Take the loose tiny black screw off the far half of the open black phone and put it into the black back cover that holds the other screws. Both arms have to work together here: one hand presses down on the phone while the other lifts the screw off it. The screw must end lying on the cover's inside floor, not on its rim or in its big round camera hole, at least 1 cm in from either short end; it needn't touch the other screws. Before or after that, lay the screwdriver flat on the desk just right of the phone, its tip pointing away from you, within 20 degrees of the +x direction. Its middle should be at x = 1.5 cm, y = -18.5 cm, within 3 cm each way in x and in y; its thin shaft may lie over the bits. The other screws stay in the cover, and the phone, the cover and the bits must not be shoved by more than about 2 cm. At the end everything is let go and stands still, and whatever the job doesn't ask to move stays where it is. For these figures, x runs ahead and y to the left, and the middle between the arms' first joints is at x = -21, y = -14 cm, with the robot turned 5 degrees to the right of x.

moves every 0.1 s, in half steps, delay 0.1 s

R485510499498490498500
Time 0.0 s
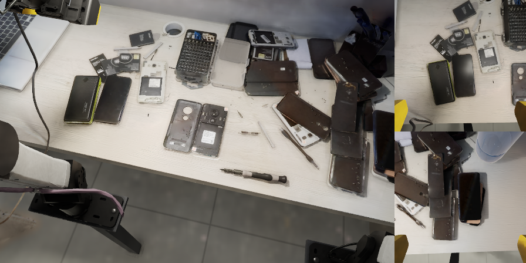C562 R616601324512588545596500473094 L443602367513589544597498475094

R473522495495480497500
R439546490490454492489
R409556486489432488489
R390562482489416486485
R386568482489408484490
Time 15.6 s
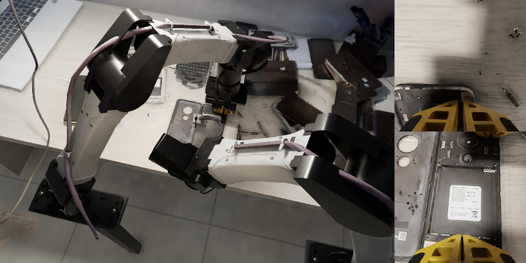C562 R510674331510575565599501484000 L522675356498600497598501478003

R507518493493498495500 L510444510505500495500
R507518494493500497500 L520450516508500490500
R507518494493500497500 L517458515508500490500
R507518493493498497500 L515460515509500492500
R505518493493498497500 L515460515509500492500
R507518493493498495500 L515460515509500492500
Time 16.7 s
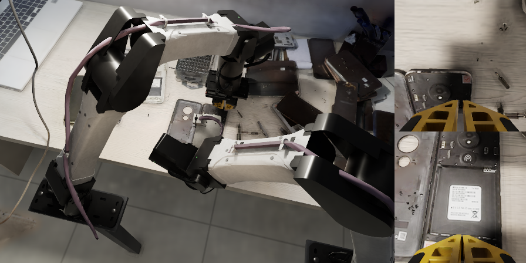C562 R510674331510575565599501484000 L522668357499600498598501478003

R507518493493498495500
R507518493493498497500 L496504501
R507518493493498497500 L496504499
R507518493493498495500 L498502498
R507518493493498495500 L498504498
R507518493493498497500 L498502498
R507518494493500497500 L498502498
R507518493493498495500 L498502498
R505518493493498497500 L498502498
R505518493493498497500 L498502498
R507518493493498495500 L498502498
R507518493493498495500 L498502498
R507518493493498497500
R507518494493500497500
R494494499493500497500 L478502492
R480468504493498497500 L457502488
R477448507 L412500481
R476428511499500506500 L377496478
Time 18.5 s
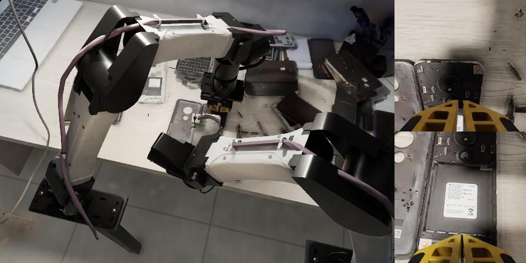C562 R511674329514578561599494485000 L516669353498600498598501478003

R504408507504500511519 L365504481
R533390499509500513519 L378512484
R565386489509500514536 L424530489
R589396486511500512524 L460540494498506502500
R578424492508502509519 L488538500498506500500
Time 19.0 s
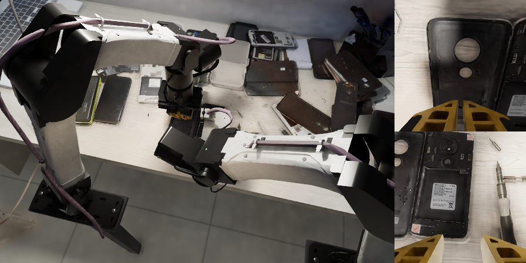C562 R520662325512578561599496485042 L494670350499600499598500480003

R558444496506500507509 L492534502
R527456503506500507500 L495532503
R514462507505500505500 L494532501
R504464511507500507500 L492532500495502503500
R504464511507500507500 L492534500495500505500
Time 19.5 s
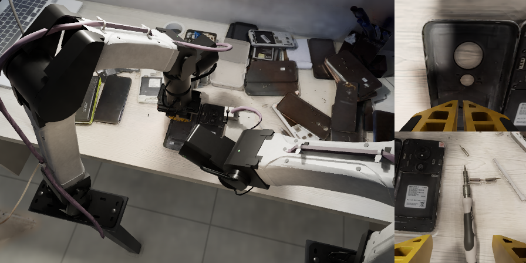C562 R526659323513578561599496485051 L494672350501600500598499478003

R504464511507500507500 L492530500495500505500
R502462512507500507500 L492530500495500505500
R500468510507500507500 L492528500493500506500
R500480508 L492528500493500506500
R501490506 L492528500495500505500
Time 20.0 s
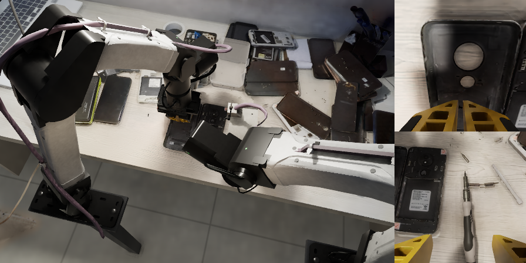C562 R527656324510578562599498485051 L495673350501600501598499478003

R501494504 L492526500495500505500
R499494504 L494520499495500503500
R498496502 L496512499
R498496502 L498506500
hold
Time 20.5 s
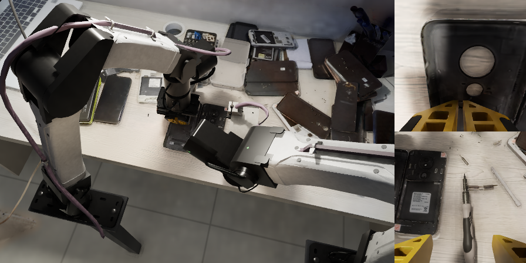C562 R527655325511577563599498485051 L493676350499600498598501478003

hold
hold
hold
L502500498500500500514
L502500498500500500509
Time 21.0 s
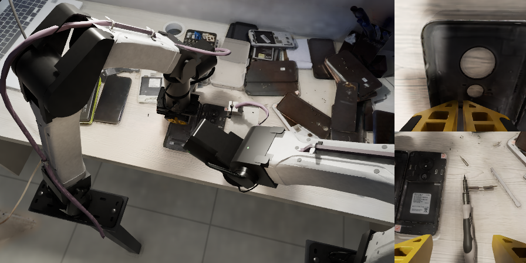C562 R527655325511577563599499485051 L493676350499600498598501478006

hold
hold
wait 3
L502486500
L502472500
L502454502502500500509
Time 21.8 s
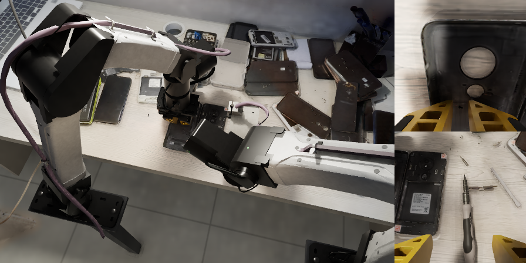C562 R527655325511577563599499485051 L492676349497600497598502478012

L508436509503500495509
L508406519509500492526
L503382524512500487522
L502392528514500487517
L504412528514500487508
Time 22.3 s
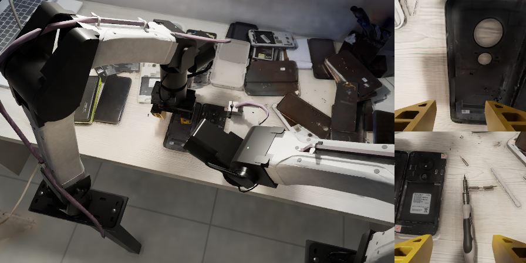C562 R527655325511577563599499485051 L490664348495600494598503479046

L506444521511502492500
L506460517509502492500
L508464517509502492500
L508466517509500492500
L508466517509500492500
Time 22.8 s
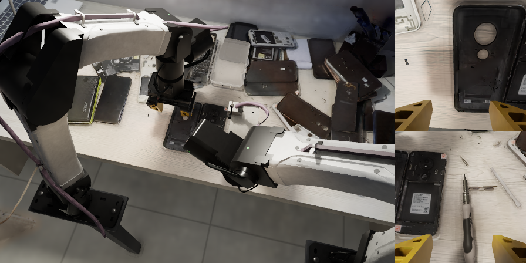C562 R527655325511577563599499485051 L489662349496600495597503478049

L508466517509500492500
L507470513507500494500
L506480507505500497500
L503492504
hold
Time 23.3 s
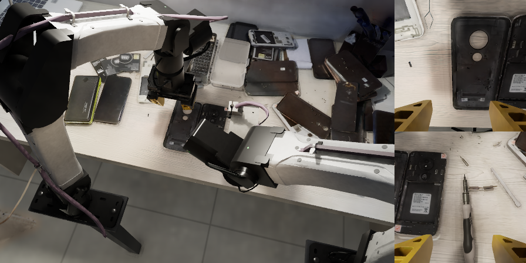C562 R527655325511577563599499485051 L490658351499600498598500478049

hold
hold
hold
hold
hold
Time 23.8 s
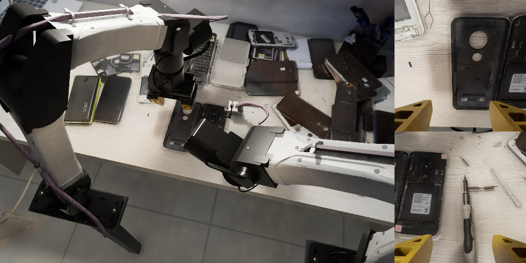C562 R527655325510577563599499485051 L491657351499600498598500478049

hold
hold
hold
hold
hold
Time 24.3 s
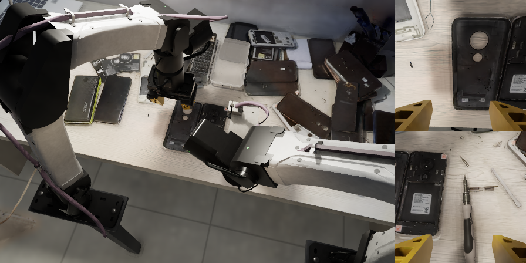C562 R527655325510577563599499485051 L490657351499600499598501478049

hold
hold
hold
hold
hold
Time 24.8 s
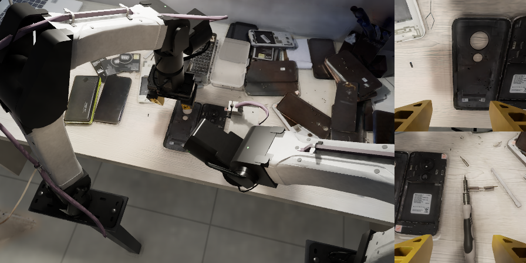C562 R527655325510577563599499485051 L490657351499600499598501478049

done
